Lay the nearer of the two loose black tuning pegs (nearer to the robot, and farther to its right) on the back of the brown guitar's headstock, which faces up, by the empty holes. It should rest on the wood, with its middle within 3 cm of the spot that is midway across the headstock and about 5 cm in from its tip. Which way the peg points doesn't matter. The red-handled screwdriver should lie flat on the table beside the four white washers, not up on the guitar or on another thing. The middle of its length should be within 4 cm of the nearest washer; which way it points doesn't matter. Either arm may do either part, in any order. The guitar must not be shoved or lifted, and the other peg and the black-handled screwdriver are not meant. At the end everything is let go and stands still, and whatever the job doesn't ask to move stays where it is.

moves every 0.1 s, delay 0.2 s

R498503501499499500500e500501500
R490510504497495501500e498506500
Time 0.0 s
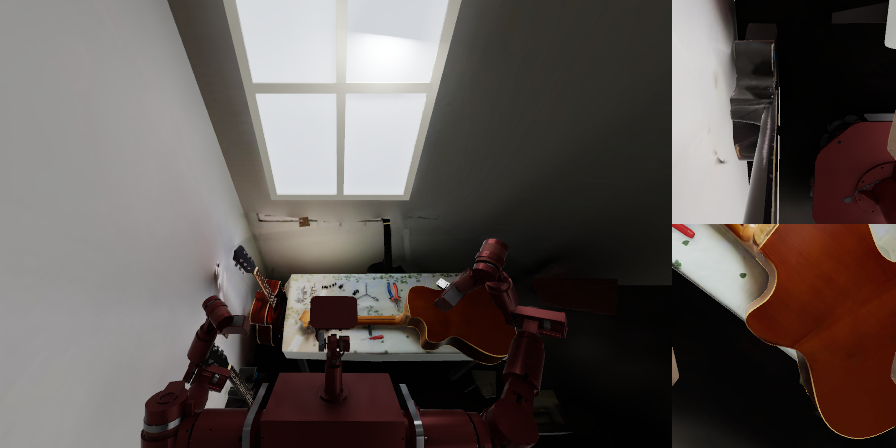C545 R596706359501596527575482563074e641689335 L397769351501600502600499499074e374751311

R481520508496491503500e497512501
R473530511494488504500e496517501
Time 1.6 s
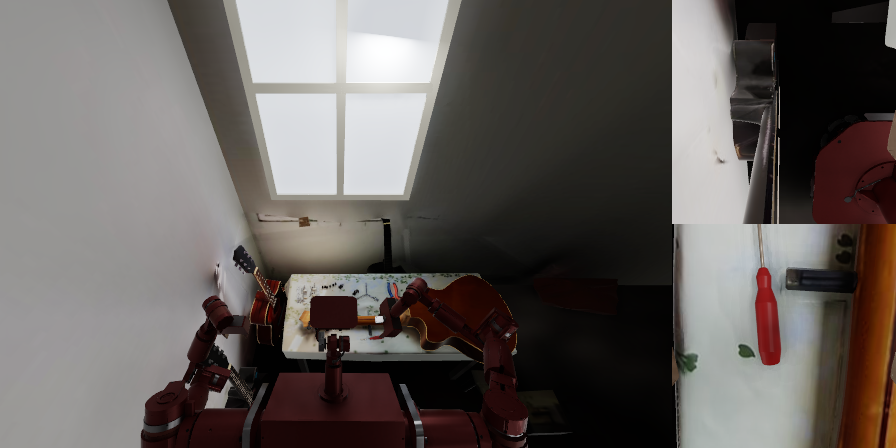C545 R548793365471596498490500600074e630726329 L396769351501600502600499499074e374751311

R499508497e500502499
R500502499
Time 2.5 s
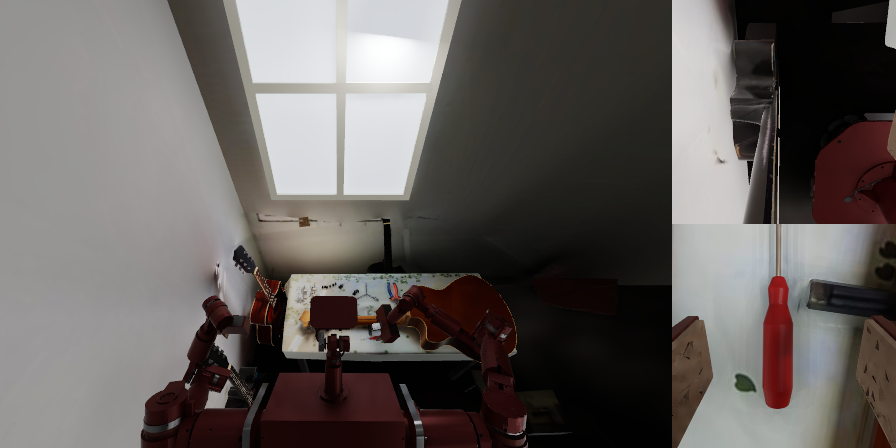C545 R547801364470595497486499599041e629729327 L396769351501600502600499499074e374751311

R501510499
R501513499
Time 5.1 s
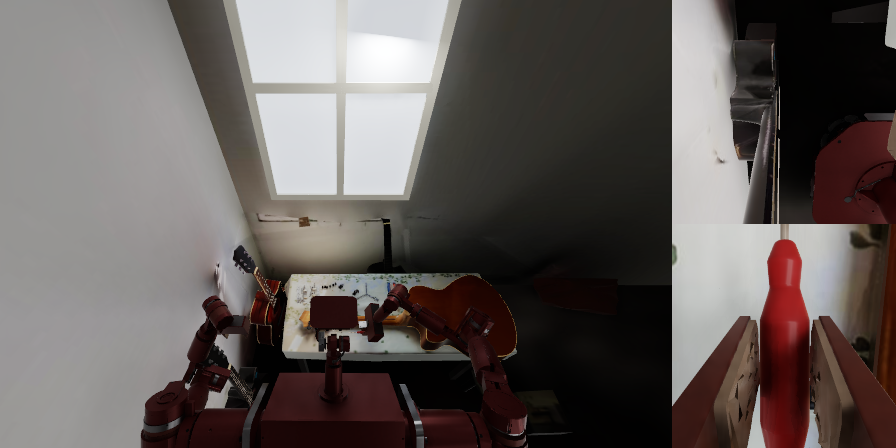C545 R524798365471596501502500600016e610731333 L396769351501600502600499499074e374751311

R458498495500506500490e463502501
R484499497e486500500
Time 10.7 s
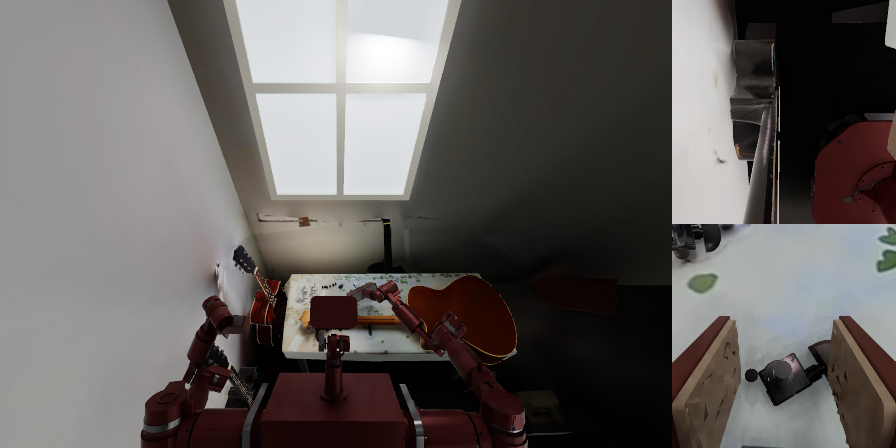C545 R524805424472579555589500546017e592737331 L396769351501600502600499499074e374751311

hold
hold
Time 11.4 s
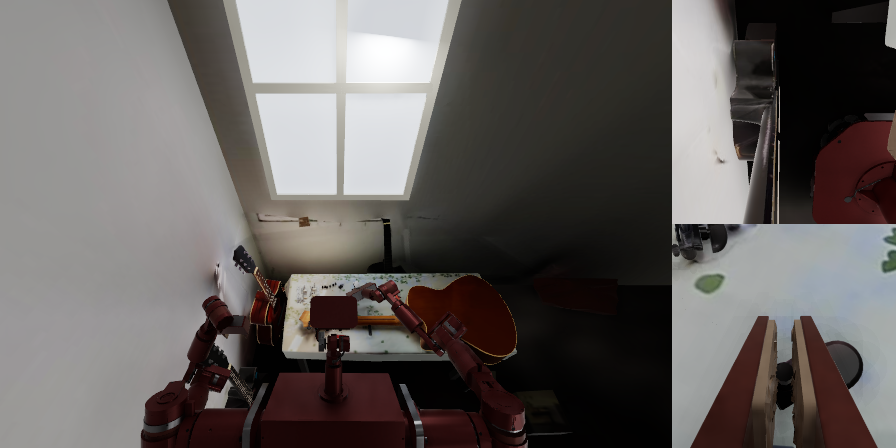C545 R524802424472579555589500546004e593736331 L396769351501600502600499499074e374751311

R485467489
R480467486
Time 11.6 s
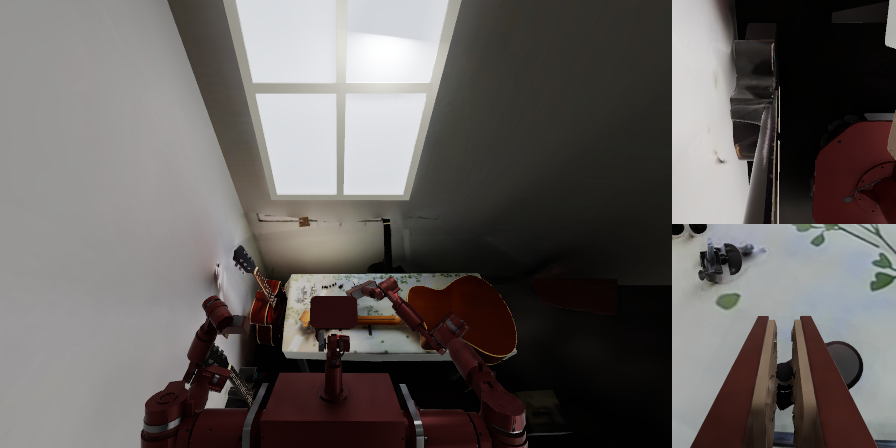C545 R521793421471579555589501546004e594735333 L396769351501600502600499499074e374751311

R488481493
R497495499
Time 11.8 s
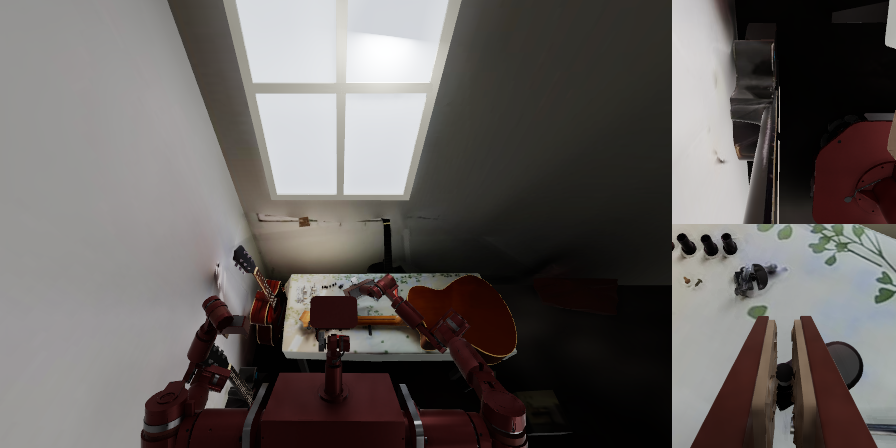C545 R518787419472579555589500546004e593734333 L396769351501600502600499499074e374751311

hold
hold
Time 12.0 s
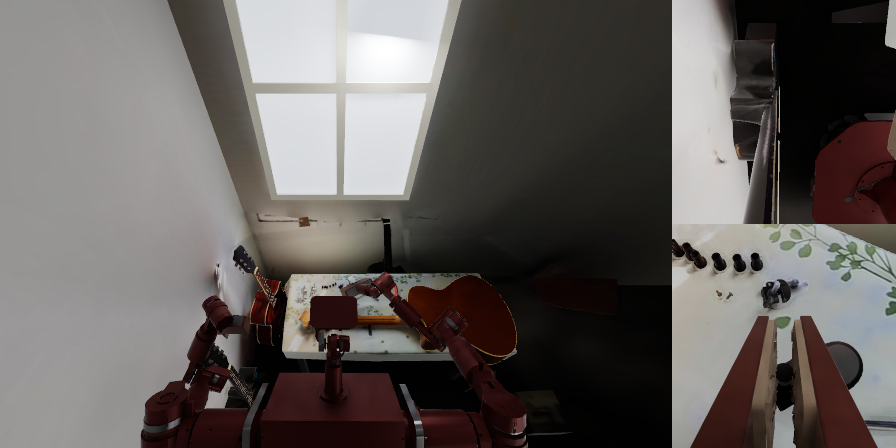C545 R516785419471578555589500546004e593733334 L396769351501600502600499499074e374751311

hold
R484503491500498501496e494502498
R442510466501492503496e476506494
R400513438502485506496e458508488
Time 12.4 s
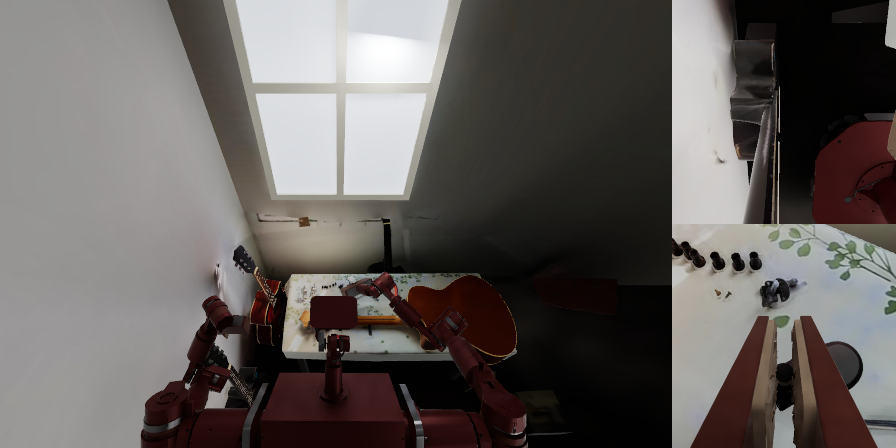C545 R515786418471578555588500547004e591734333 L396769351501600502600499499074e374751311

R384509419502482507496e450508484
R396501419502483507496e453505484
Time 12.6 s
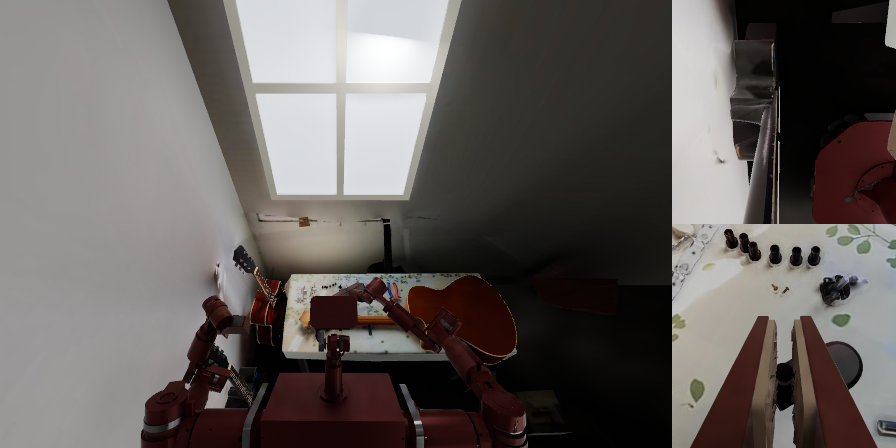C545 R493789405462576552583503556004e583735331 L396769351501600502600499499074e374751311

R433497444502488505496e470502488
R474498478501495502496e489500495
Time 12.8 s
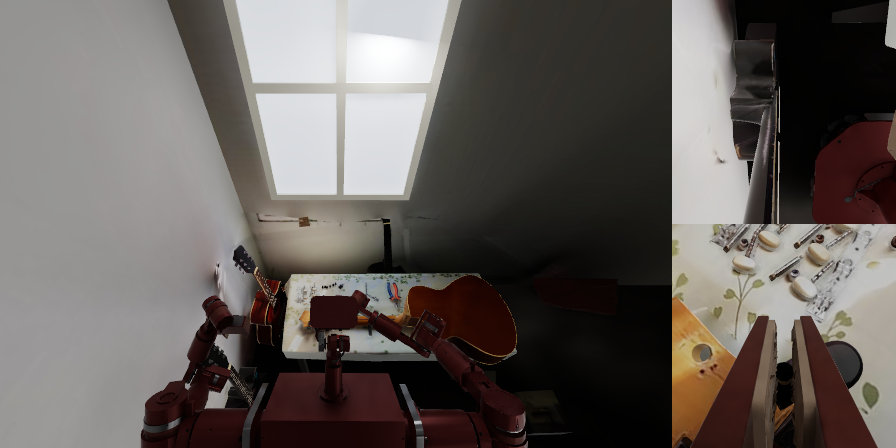C545 R469789387451573548574506567004e574736328 L396769351501600502600499499074e374751311

R496500496
hold
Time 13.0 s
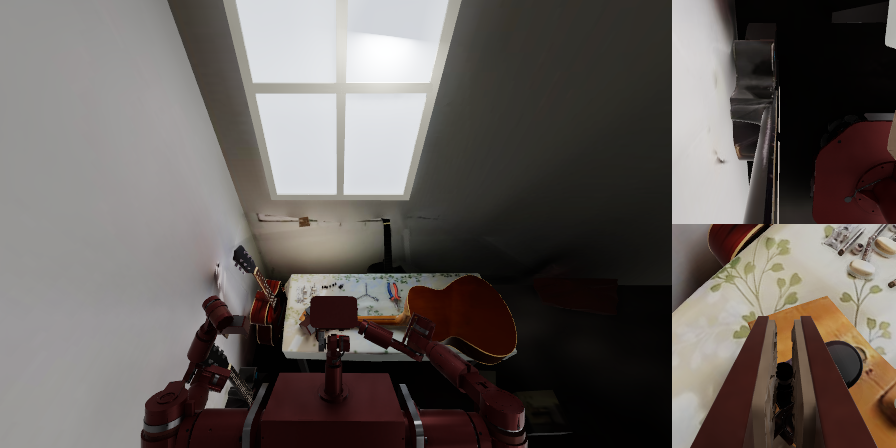C545 R463790381448572546571507570004e570736326 L396769351501600502600499499074e374751311

hold
hold
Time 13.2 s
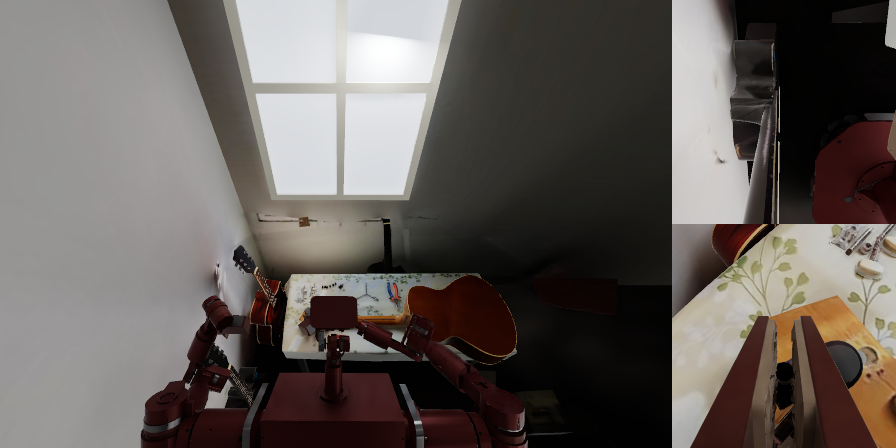C545 R463790381448572546571507570004e570736326 L396769351501600502600499499074e374751311

hold
R497504503
R495509505
R497507503
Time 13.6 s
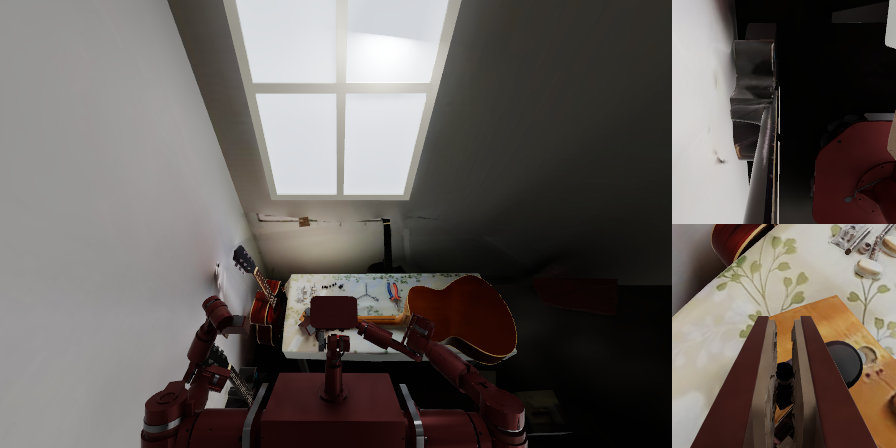C545 R463791382448572546571507570004e569736326 L396769351501600502600499499074e374751311

R497506502
R497510503
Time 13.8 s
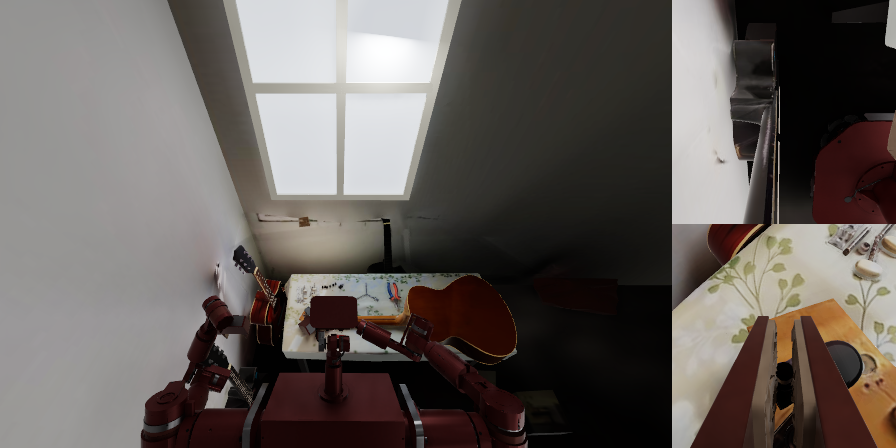C545 R462792383448572546571507570004e568736326 L396769351501600502600499499074e374751311

R498508501
R499505500
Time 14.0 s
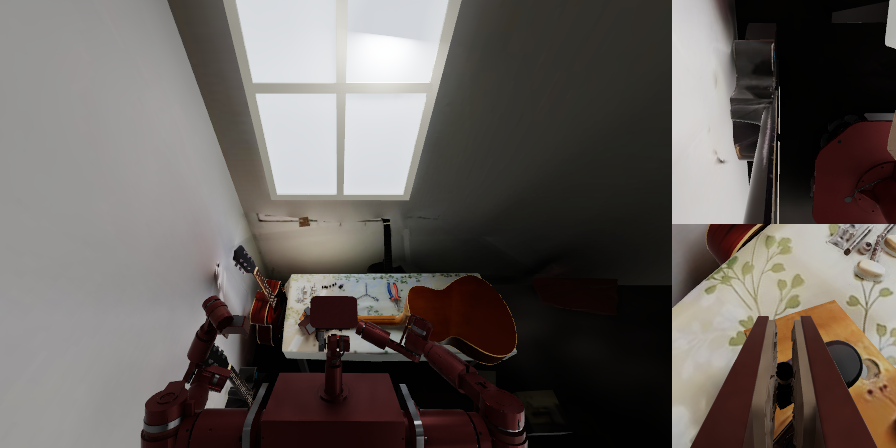C545 R461794384448572546571507570004e567736325 L396769351501600502600499499074e374751311

R500502500500500501520
R500500500500501501520
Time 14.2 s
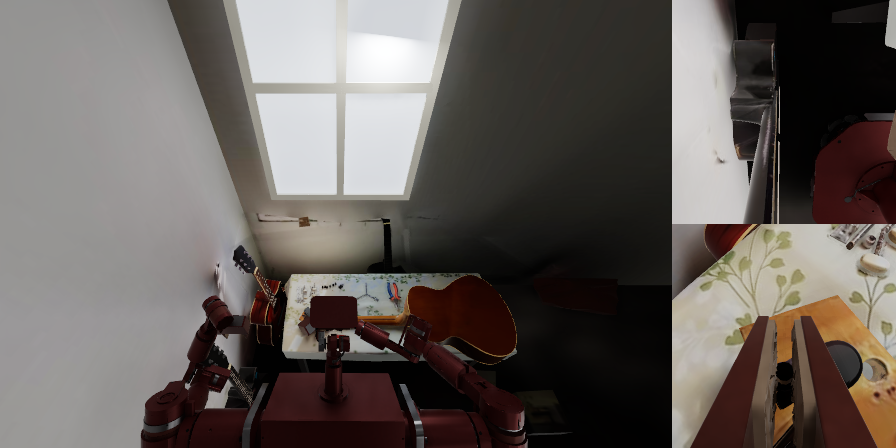C545 R461795384448572546571507570004e567736325 L396769351501600502600499499074e374751311

R500500500500500500506
hold
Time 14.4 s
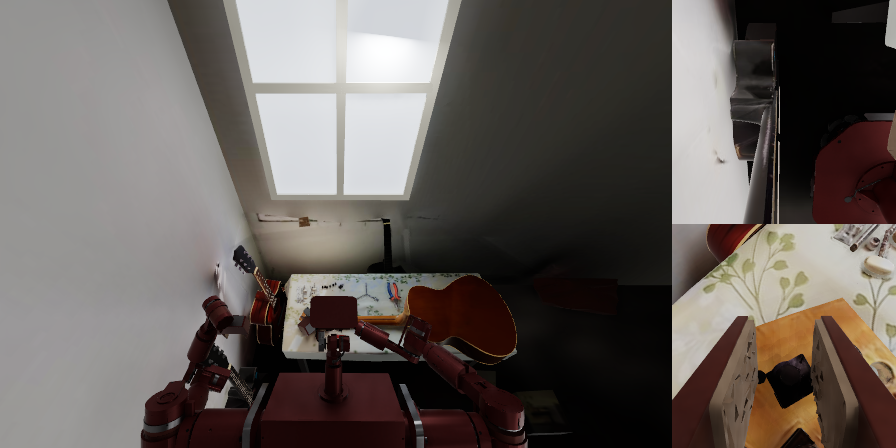C545 R461795384447571546572508569024e567737325 L396769351501600502600499499074e374751311

hold
hold
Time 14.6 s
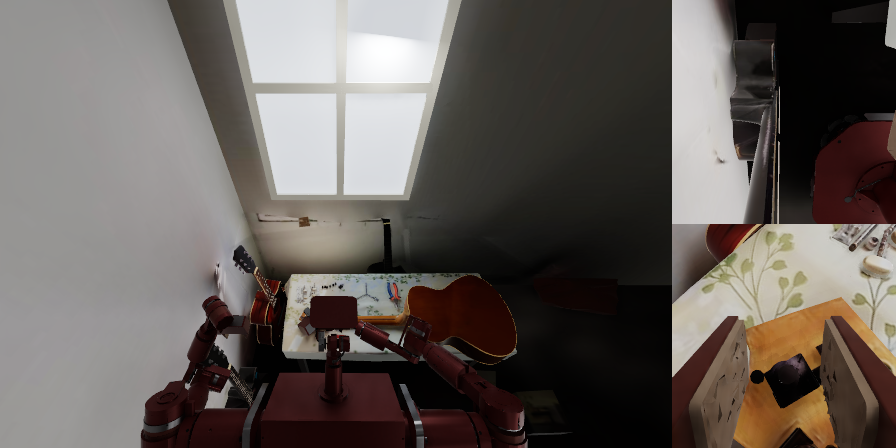C545 R461795384447571546571507570024e567737325 L396769351501600502600499499074e374751311

R501490498500500500516
R503480497500500500516
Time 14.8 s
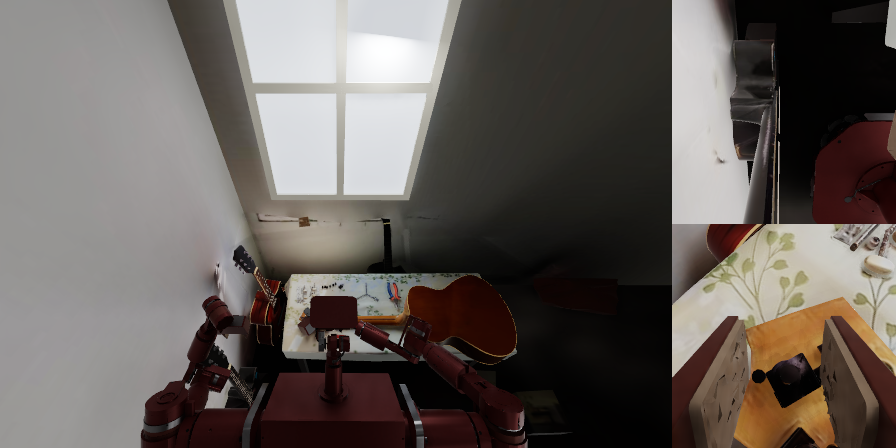C545 R461795384447571546571507570024e567737325 L396769351501600502600499499074e374751311

R509468492500500500538
R514458487500500500534
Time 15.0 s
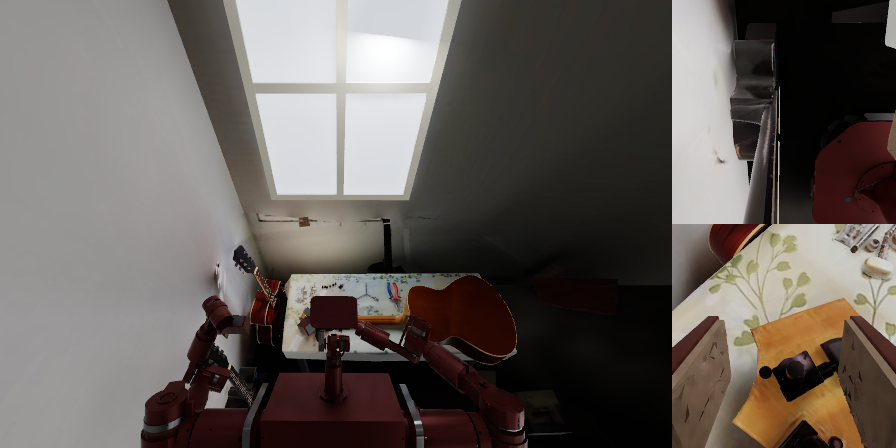C545 R461791383447571546571508570040e569736326 L396769351501600502600499499074e374751311

R509475493500500500510
R502495500
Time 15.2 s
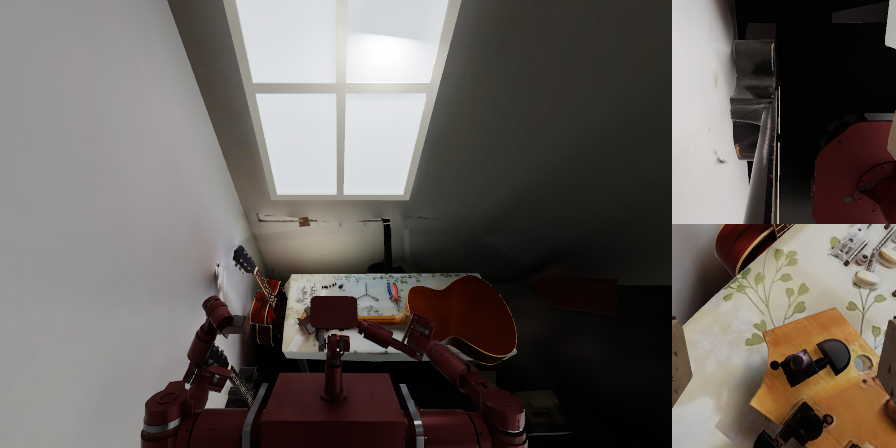C545 R464782380447571546572508569074e571735328 L396769351501600502600499499074e374751311

hold
hold
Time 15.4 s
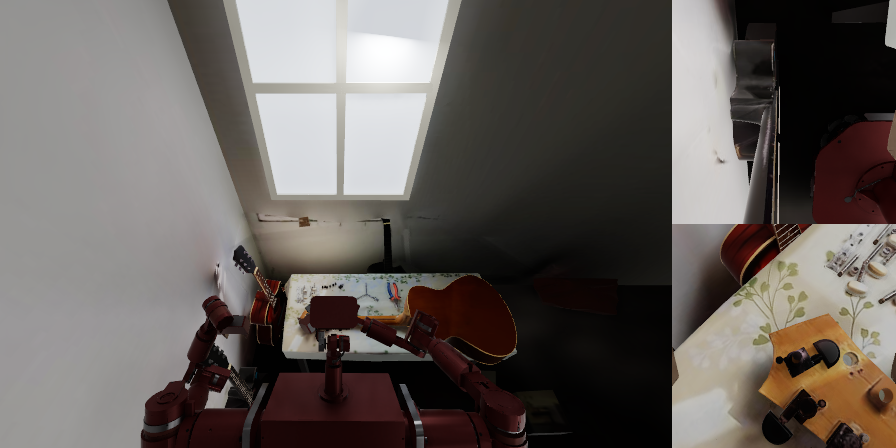C545 R465780380447571546572508569074e573735329 L396769351501600502600499499074e374751311

hold
hold
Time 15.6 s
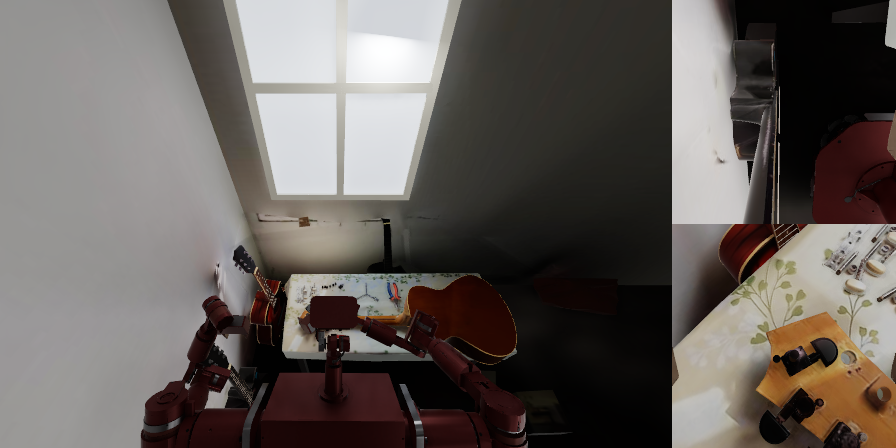C545 R465780380447571546572508569074e573735329 L396769351501600502600499499074e374751311

hold
hold
